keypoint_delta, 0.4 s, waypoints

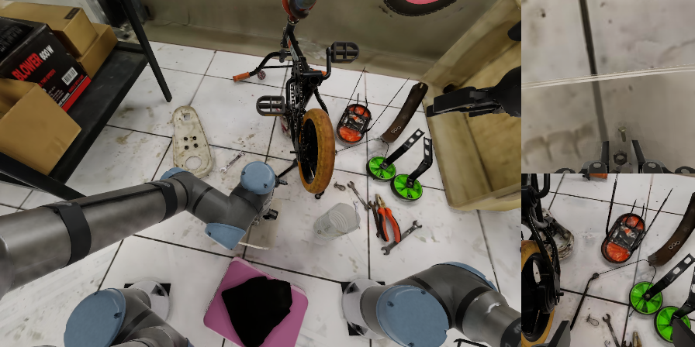R 390 321 309, -2 87 48, 100 2 2, 87. L 5 726 206, 0 100 0, 94 0 -33, 22. Camera 743, 2 89 45, 100 -3 0

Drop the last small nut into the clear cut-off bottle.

R500500500495500500504500500 L500501500478500508520500493
